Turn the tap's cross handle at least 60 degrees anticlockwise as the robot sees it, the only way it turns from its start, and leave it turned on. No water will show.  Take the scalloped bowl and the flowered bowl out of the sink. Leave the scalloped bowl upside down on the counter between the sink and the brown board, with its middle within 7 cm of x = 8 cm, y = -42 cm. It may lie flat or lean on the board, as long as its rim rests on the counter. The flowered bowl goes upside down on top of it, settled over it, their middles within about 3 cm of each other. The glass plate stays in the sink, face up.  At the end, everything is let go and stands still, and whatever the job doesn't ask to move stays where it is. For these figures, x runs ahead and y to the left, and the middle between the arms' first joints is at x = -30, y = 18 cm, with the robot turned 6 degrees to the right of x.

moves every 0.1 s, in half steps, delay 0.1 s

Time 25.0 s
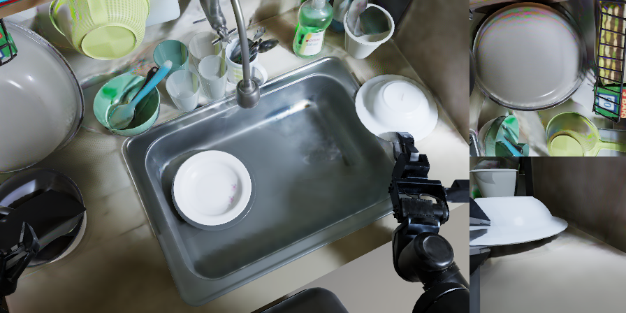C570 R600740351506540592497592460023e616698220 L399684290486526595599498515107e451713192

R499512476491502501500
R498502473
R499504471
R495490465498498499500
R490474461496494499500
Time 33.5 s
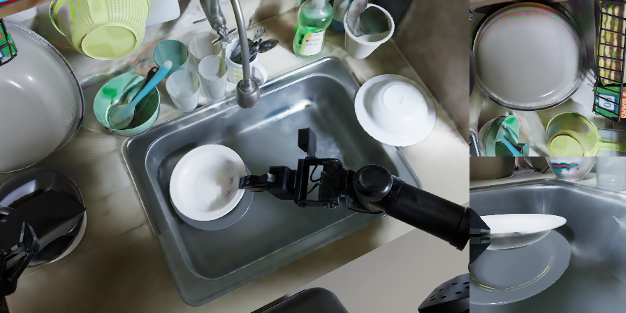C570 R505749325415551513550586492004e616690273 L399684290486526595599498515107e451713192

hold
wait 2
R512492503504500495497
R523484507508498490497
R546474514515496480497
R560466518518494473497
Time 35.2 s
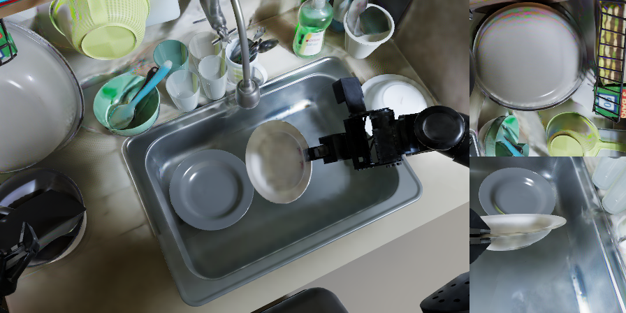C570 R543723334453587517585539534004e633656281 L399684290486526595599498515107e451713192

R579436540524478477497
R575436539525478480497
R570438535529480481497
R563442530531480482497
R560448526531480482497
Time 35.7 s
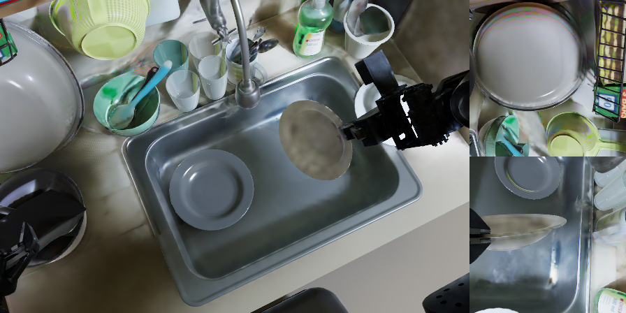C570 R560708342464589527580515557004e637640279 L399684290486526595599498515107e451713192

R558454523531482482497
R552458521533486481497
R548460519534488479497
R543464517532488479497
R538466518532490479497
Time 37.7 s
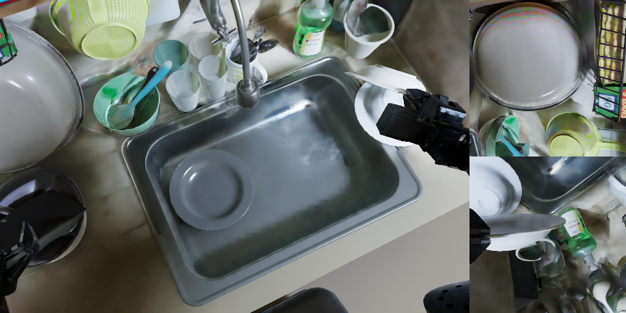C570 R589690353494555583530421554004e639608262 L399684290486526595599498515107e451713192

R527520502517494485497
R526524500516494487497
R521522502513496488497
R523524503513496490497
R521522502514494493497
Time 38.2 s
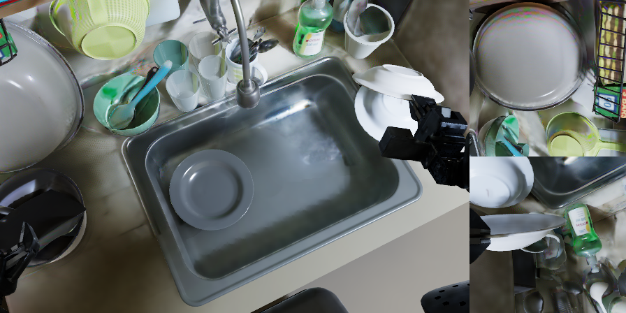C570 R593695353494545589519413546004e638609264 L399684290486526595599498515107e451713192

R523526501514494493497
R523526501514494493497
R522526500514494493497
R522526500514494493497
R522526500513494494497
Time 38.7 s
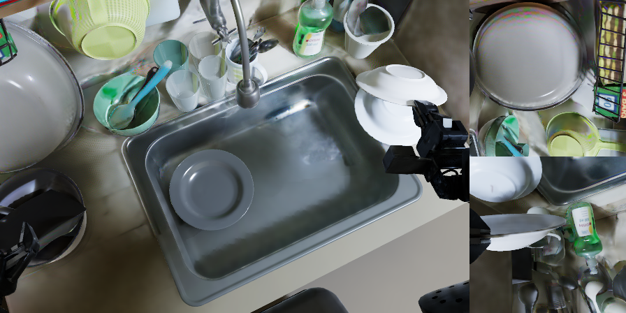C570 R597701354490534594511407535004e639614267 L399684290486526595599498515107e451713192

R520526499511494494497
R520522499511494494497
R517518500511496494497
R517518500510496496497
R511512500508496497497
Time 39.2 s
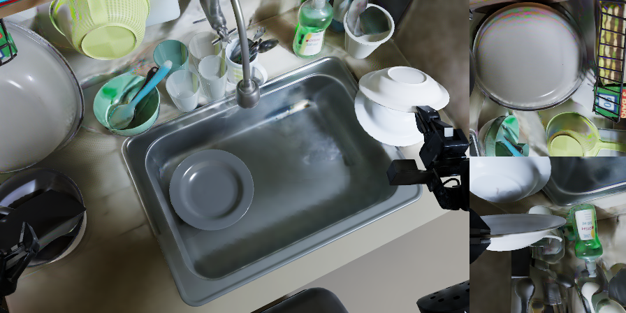C570 R601707354487526596505404527004e640620270 L399684290486526595599498515107e451713192

R513510501508498497497
R511506500510498497497
R513510501508496497497
R511510500508496497497
R511506500508498497497
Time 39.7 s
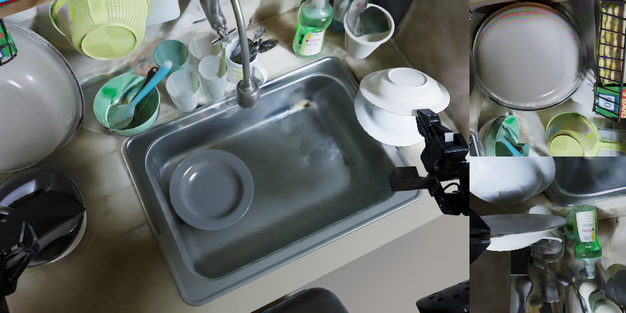C570 R602710353485522596503403522004e640623271 L399684290486526595599498515107e451713192

R509506499508498497497
R508504501508498497497
R511506500506498496497
R509504499506498496497
R511504500508498497497
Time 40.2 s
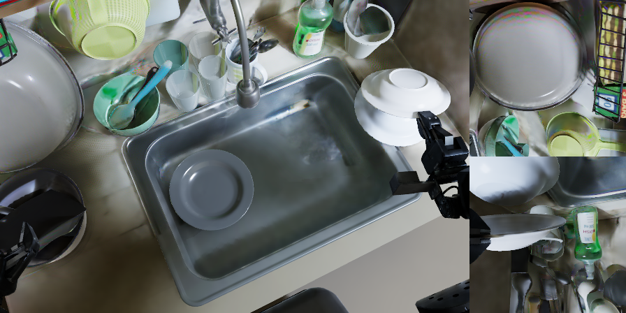C570 R604712353484518597501402519004e640627272 L399684290486526595599498515107e451713192

R508504501508496497497
R508504501505498498497
R506504500507498499497
R508504501507498499497
R509506499505498498497
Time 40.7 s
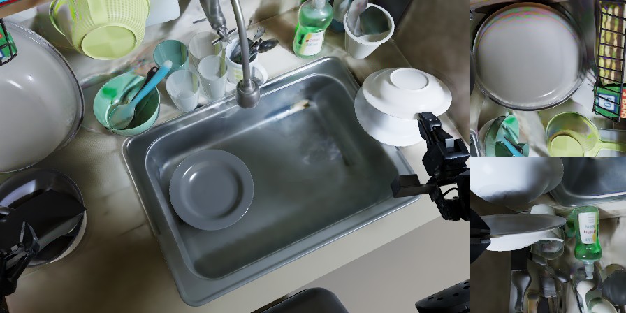C570 R605714354483515597499401515004e641629272 L399684290486526595599498515107e451713192

R507502499506498496497
R504500500505498498497
R504498500
R504494500
R502494501
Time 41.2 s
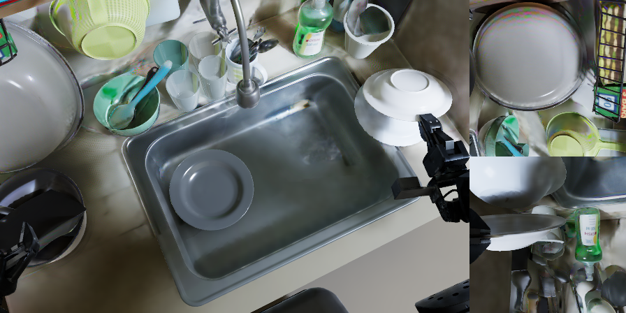C570 R606715353482514597498401514004e641631273 L399684290486526595599498515107e451713192

R502494501
R504496501
hold
hold
hold
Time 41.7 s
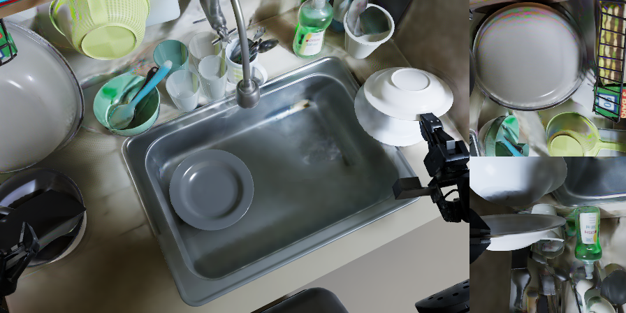C570 R606715353482513598498401512004e641631273 L399684290486526595599498515107e451713192

hold
R501512498
R501524498
R499530497
R501528498
R500530500
R501528498
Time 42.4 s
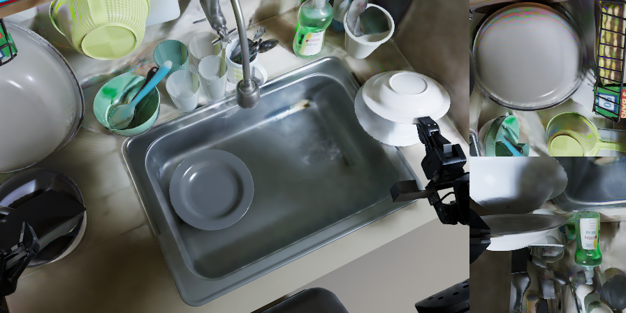C570 R606720353482512598498401512004e641635273 L399684290486526595599498515107e451713192

R499522497
R500516500
R498516499
R498514499
R500520496494500500520
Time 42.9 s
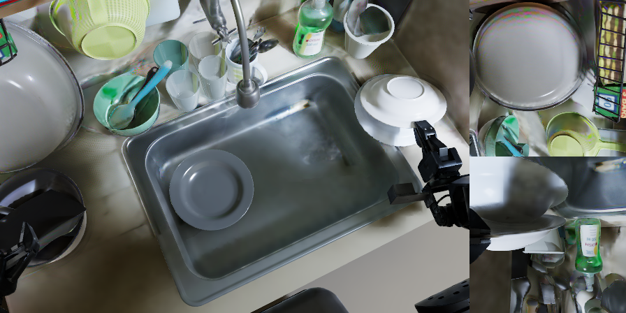C570 R606724353482512598498401512004e641640273 L399684290486526595599498515107e451713192

R500524494486500497520
R501532492480500496516
R501532492480500496500
R501532492477500497500
R499522493484500498500
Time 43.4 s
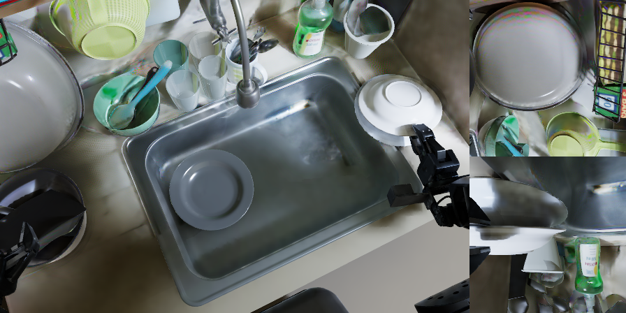C570 R607731352482525595495403525023e641639273 L399684290486526595599498515107e451713192

R500520496484502498500
R500530494480502496500
R500526494482500497500
R502522486484500498500
R503518477486500498500
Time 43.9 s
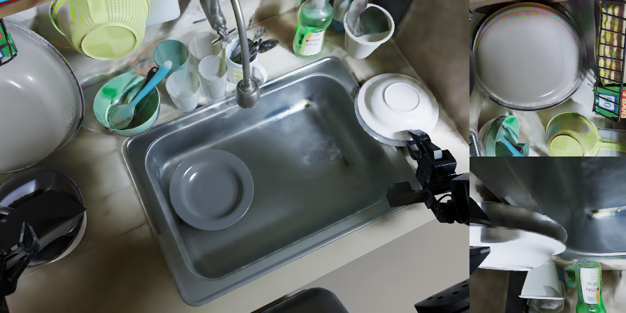C570 R607736351483539590492408539023e641637273 L399684290486526595599498515107e451713192

R505510472492500499500
R507504466
R507504466
R508482460
R508460454
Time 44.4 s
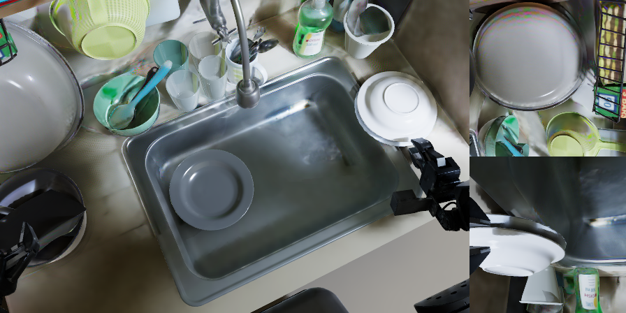C570 R608736346483542589492409541023e641634273 L399684290486526595599498515107e451713192

R507436455496502499540
R503420460496502499540
R496406468498500499540
R490400472498500499540
R489414478498500499540
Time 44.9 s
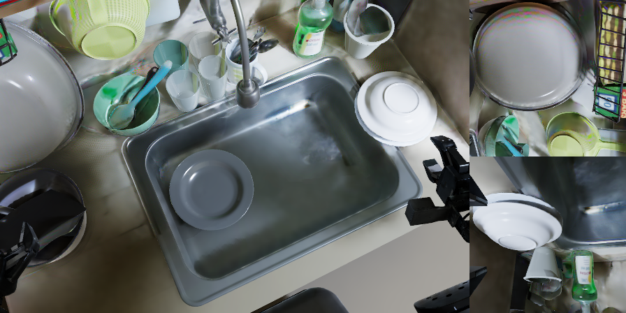C570 R608716336483543589492410542071e637612270 L399684290486526595599498515107e451713192

R492430482498500499529
R498464488498502499514
R500490494
R500504496
R501506496
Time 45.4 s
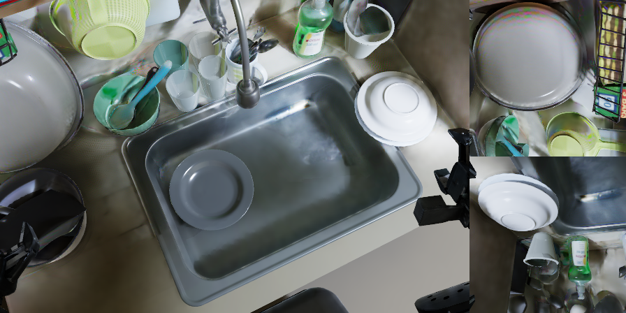C570 R606704333483543589492410542107e632599265 L399684290486526595599498515107e451713192

R501506496
R501504496
R501504496
R501504498
hold
hold
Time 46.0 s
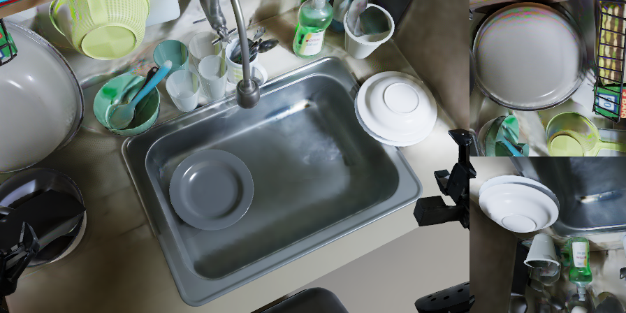C570 R606705333483543589492410542107e632599265 L399684290486526595599498515107e451713192

hold
hold
hold
hold
hold
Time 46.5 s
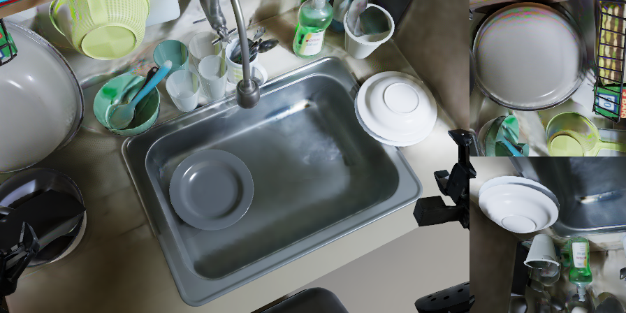C570 R606705333483543589492410543107e632599265 L399684290486526595599498515107e451713192

hold
hold
hold
hold
hold
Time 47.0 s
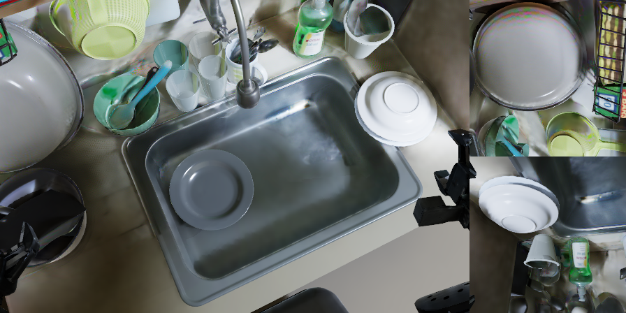C570 R606705333483543589492410543107e632599265 L399684290486526595599498515107e451713192

done
